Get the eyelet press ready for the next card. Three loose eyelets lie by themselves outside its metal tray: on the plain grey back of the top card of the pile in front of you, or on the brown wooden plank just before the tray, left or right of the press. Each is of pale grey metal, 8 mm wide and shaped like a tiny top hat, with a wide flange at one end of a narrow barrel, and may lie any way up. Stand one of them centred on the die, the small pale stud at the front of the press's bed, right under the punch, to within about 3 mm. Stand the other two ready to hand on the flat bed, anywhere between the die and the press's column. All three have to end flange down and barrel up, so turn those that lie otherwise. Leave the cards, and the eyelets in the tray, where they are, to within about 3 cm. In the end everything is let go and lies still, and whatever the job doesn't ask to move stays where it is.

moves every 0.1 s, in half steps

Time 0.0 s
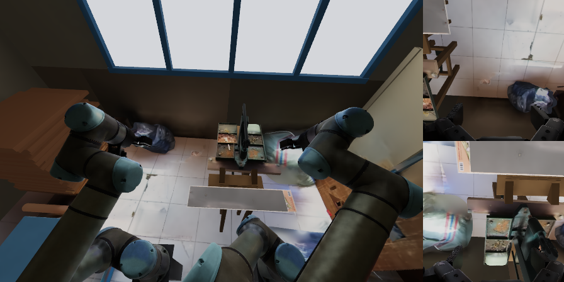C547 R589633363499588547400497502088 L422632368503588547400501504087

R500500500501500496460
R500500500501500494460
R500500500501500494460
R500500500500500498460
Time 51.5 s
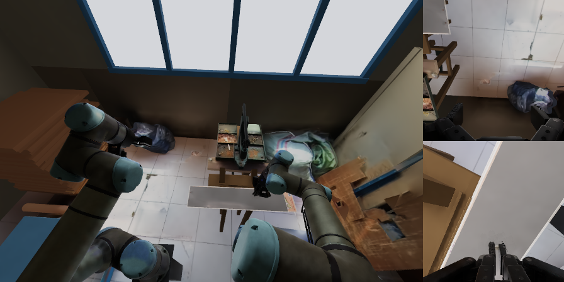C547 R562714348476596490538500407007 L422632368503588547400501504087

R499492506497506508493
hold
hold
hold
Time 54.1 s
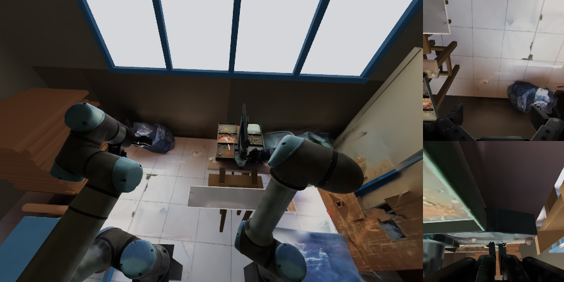C547 R554714411416550522475500403007 L422632368503588547400501504087

R486512502
R488514500
R492510499
R494506499
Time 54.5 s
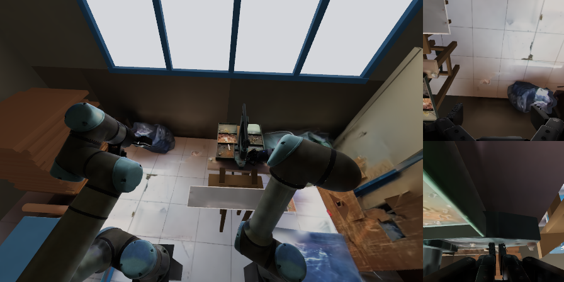C547 R552716411416550522475500403007 L422632368503588547400501504087

R498500498500500500514
R498500498500500500511
R498500498500500500511
hold
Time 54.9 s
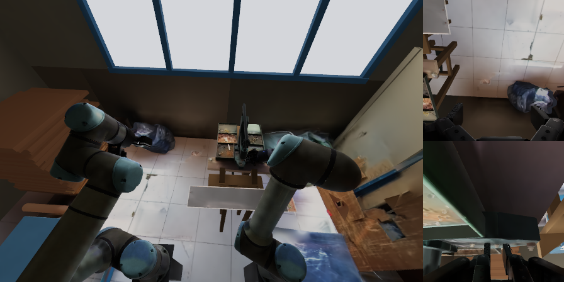C547 R552716411416550522475500403018 L422632368503588547400501504087

hold
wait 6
R508494499
R517486496
R521486497
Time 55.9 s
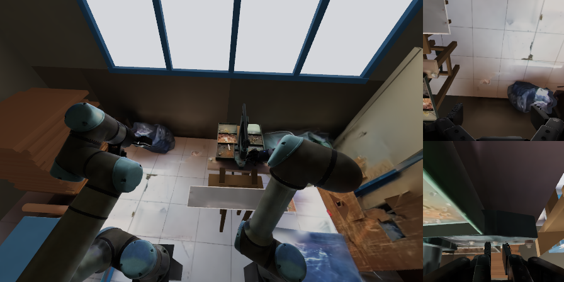C547 R553715411416550522475500403018 L422632368503588547400501504087

R523484495
R525484495
R521486497
R512494500
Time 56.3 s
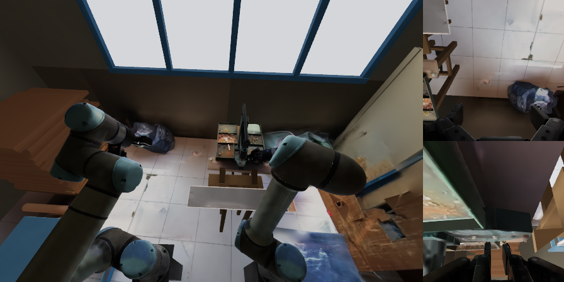C547 R556713410416550522475500403018 L422632368503588547400501504087

R504498501
R504498501
hold
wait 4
R510494497
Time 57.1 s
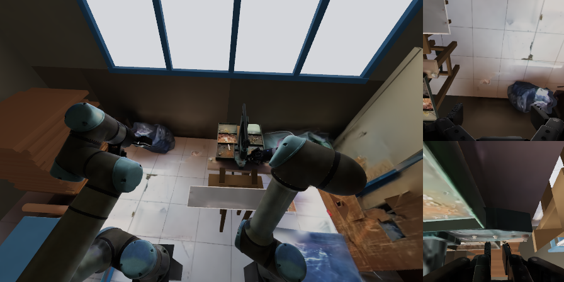C547 R557712410416550522475500403018 L422632368503588547400501504087

R519488495
R527482494
R519486495
R521484497500500500517
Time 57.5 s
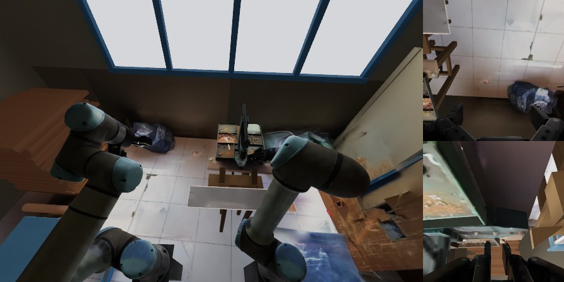C547 R561710409416550522475500403018 L422632368503588547400501504087

R521484495500500500517
R527480494500500500517
R517486494
R517486496500500500518
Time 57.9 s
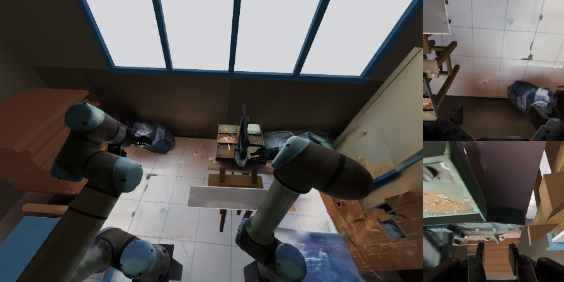C547 R565707408416550522475500403035 L422632368503588547400501504087

R517484496500500500518
R517486496500500500517
R517486496500500500522
R519484495500500500517
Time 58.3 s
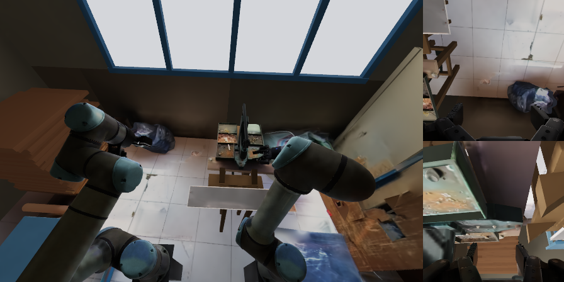C547 R568704407416550522475500403060 L422632368503588547400501504087

R517486496500500500517
R517486496500500500522
R519484497500500500518
R517486496500500500517
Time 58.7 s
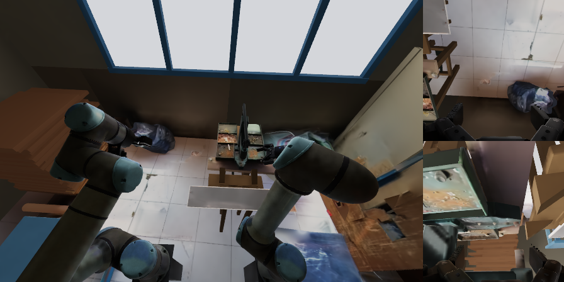C547 R571701406416550522475500403086 L422632368503588547400501504087

R506492497
hold
hold
hold
